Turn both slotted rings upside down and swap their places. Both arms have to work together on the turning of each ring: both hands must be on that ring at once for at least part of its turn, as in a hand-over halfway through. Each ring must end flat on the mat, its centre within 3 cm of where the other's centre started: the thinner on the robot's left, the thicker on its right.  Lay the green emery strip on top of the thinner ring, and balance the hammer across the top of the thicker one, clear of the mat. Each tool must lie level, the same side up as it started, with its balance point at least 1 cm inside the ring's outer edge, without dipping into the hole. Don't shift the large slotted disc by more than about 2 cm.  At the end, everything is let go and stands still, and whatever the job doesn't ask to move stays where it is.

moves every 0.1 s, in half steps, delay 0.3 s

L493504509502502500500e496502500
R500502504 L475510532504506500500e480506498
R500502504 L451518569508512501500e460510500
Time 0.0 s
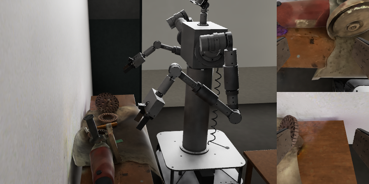C520 R474660807421561493492501600078e622637819 L499661586445583494489500599078e613653591

L428526609510520501500e439514502
L415532640512526501500e423514502
L410534670514530501500e411512507
L414534692512532501500e398508510
L424534707510532499500e388502515
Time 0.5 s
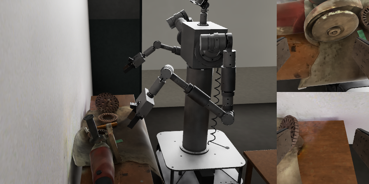C520 R474660807421561492492501600078e622637819 L487667605445583506499493600078e603654592

L436534713508532499500e379496520
L448534710504532498500e375486523
L460536697500532498500e374476529
L468538676494528497500e378468536
L471540648490522499500e383460538
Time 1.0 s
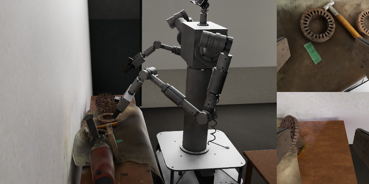C520 R473660807421561492492501600078e622637819 L467678660451582530527482594078e575655596

L467540621490518503500e394454537
L462538593488512503500e404450538
L457532568485508505500e414446539
L451524545487506507500e426448537
L451516529487504507500e440452532
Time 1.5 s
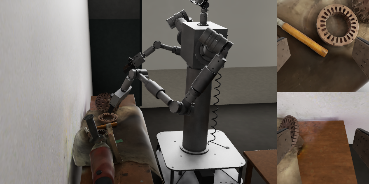C520 R473660807421561492492501600078e622637819 L459693705460586533547488587078e544645607

L452508515489500505500e453458527
L461500508493500505500e468470519
L476496504e481482508
L490496501e492492503
L496496498
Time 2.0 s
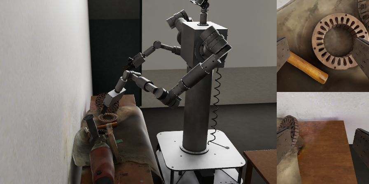C520 R473660807421561492492501600078e622637819 L449699712457587526549499587078e529634614

L498496498
L498496498
L496496498
L496496498
hold
L494510499500498500482
L490522499500498500482
L488524499500500500494
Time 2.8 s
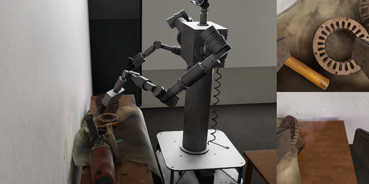C520 R473660807421561492492501600078e622637819 L447699713456586525549500587078e528632616

L490524501
L492518501
L494518501
L494520501
L494520499
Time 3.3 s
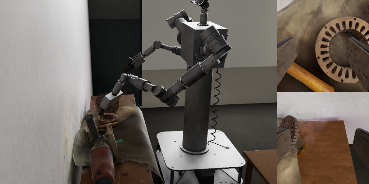C520 R473660807421561492492501600078e622637819 L444704712456586525548499588061e528632617

L496518500
L496516502
L496514502
L498512500
L500512500
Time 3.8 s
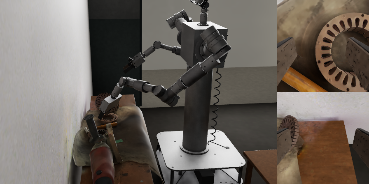C520 R473660807421561492492501600078e622637819 L443709712456586525548499588061e528633619

L500512500
L500510500
L500510500
L500508500
L500506500
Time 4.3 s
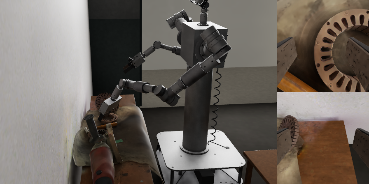C520 R473660807421561492492501600078e622637819 L442712712456586525548499588061e529633620

L500506500
L498506500
L498506500
L500506500
L500504500
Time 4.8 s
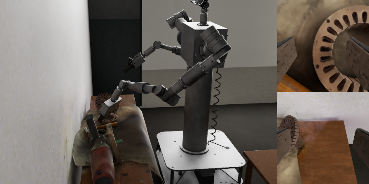C520 R473660807421561492492501600078e622637819 L442714713456586525548499588061e529633621

L500504500
L500504500
L500504502
L500504500
L500504500
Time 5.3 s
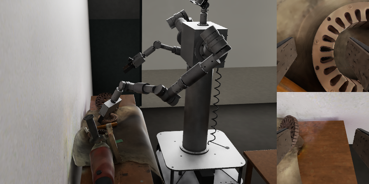C520 R473660807421561492492501600078e622637819 L442716713456586525548499588061e529633621

L500504500e492494499
L500504500e492492497
L498504498
L498502500
hold
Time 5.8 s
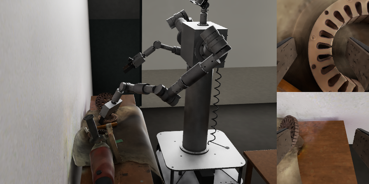C520 R473660807421561492492501600078e622637819 L443718713457587525549499587061e529633622

hold
hold
hold
L500500500500500500460
L500500500500500500460
L500500500500500500460
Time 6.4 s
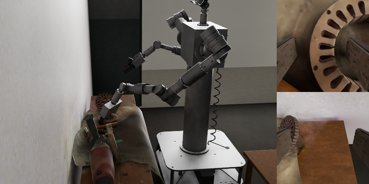C520 R473660807421561492492501600078e622637819 L443718713456586525549500587061e529632622

L500500500500500500472
L500500500500500500472
L500500500500500500472
L498494500
L498490502
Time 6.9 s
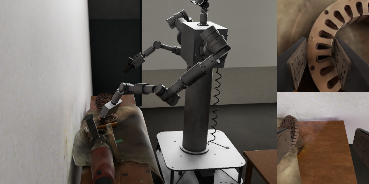C520 R473660807421561492492501600078e622637819 L443718713457586525548499587030e529632621

L498476504
L496464504
L500456504508494497490
L504452504513490493490
L510462503519486488490
L514470503526482485490
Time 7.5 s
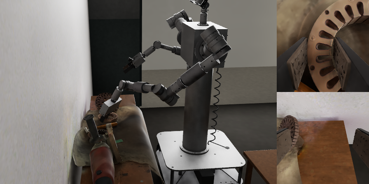C520 R473660807421561492492501600078e622637819 L443712712458587525548498588030e528632619

L516476502528480485490
L516478502528480483490
L518480502528480483490
L518478502528480483490
L518478502528480483490
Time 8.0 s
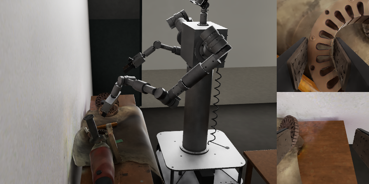C520 R473660807421561492492501600078e622637819 L447705713464586536534476591030e530635613

L518478504528478483490
L518478504528480483490
L518478502528480483490
L518478504528478483490
L518478504530480483490
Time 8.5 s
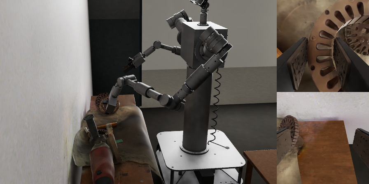C520 R473660807421561492492501600078e622637819 L452699713469579552508447585030e537641606

L518478504530480483490
L518478502528480483490
L518476502528480485490
L518476504528480483490
L518478504528480483490
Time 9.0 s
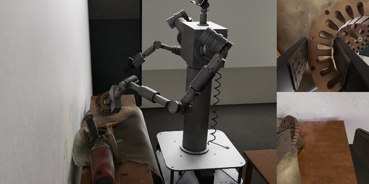C520 R473660807421561492492501600078e622637819 L457693714470569566483428567030e548647603

L518478502528480483490
L520476502530480483490
L518476504530480485490
L518478504528480485490
L518478502528480483490
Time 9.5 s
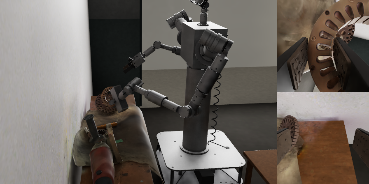C520 R473660807421561492492501600078e622637819 L461688714467557575462419544030e560652604

L518476502528480483490
L516476502528480483490e548508501
L516478502526482487490e539504494
L514482501521486488490
L510488501515490491490
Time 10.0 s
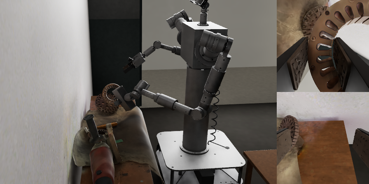C520 R473660807421561492492501600078e622637819 L466682715459542581442419512030e575656607

L506490501508492497490
L502492500e501500490
L498494502e490500483
L496496500
L498496500
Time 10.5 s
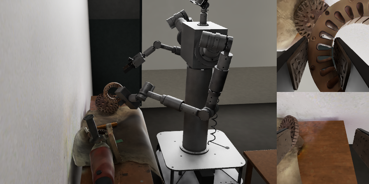C520 R473660807421561492492501600078e622637819 L469678715453534582435425494030e583657608

L500496500
L500496502
hold
hold
hold
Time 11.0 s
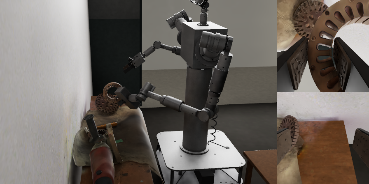C520 R473660807421561492492501600078e621638819 L468678715453534581435424494030e583657606

R497502490494500499500e496504500
R486510460476502500500e484512496
R472518423452506497500e469524493
R461520387432506493500e453534489
R456512361419506488500e441540484
R456502343412506481500e434542479
R457490329408504476500e428540476
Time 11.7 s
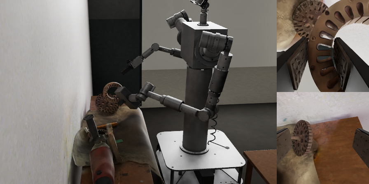C520 R468663792422558475496534594078e615642817 L468678715453533582435424494030e583657606

R463480329409500470500e428536475
R472472340415498467500e430530475
R481466357427496466500e438524476
R488466382441494470500e446518478
R491472413456496477500e460512482
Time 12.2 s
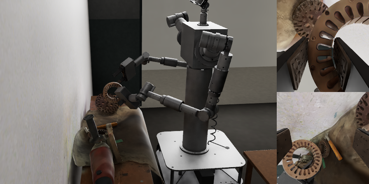C520 R459660748433537436517592535078e598651811 L468678715453533582435424494030e583657606

R495482449475498485500e477506490
R498492482490498495500e490502497
R500498496
hold
hold
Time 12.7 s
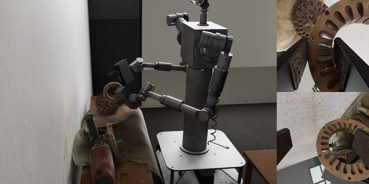C520 R457655728441525423534594504078e588655807 L468678715453533582435424494030e583657606

hold
R493502489500500500482
R488506479500500500482
R488506477500500500495
R493504485
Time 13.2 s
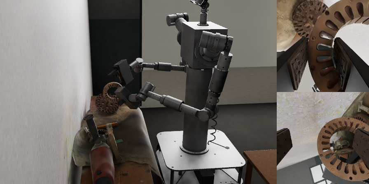C520 R457655728442524422534594503072e588655807 L468678715453533582435424494030e583657606

R495502485
R496502481
R496502481
R496502483
R497502488
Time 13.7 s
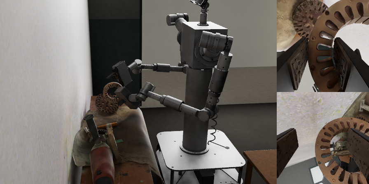C520 R454656723442524423534594503062e585655804 L468678715453533582435424494030e583657606

R501500490
R501500488
R501500488
R501500488
R501500490
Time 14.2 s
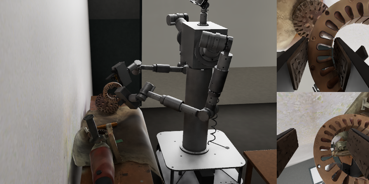C520 R454656719442524422534594503062e584656802 L468678715453533582435424494030e583657606

R501500490
R501500492
R501500492
R501500492
R501500494
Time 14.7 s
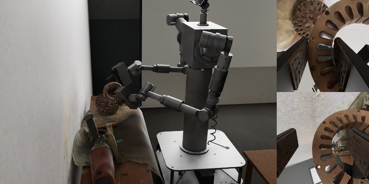C520 R454656717442524422534594503062e584656801 L468678715453533582435424494030e583657606

R501500494
R501500492
R501500492
R501500492
R501500492
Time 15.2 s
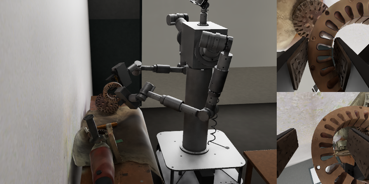C520 R454656715442524423534594503062e584656800 L468678715453533582435424494030e583657606

R501500494
R500500496
hold
hold
hold
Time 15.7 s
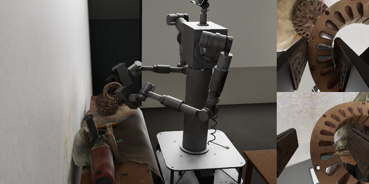C520 R454656713442524422534594503062e584656799 L468678715453533582435424494030e583657606

hold
R500500500500500500460
R500500500500500500460
R502500500500500500460
R500500500500500500470
R500500500500500500470
R500500500500500500470
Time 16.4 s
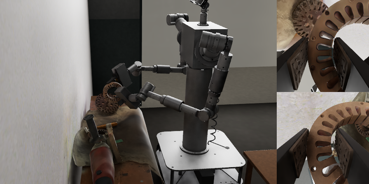C520 R454657713442524423534594504031e584656799 L468678715453533582435424493030e583657606

R500492498
R500480498
R500488502
hold
hold
hold
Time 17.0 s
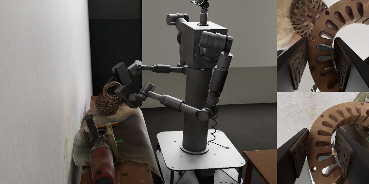C520 R454656713441525423534594505031e584656798 L468677715453532582435424492030e582657606

hold
L500500498500502500538
L500500498500502500538
L501500488503498494526
L502500476
L503500472e496498459
L503502472e496498459
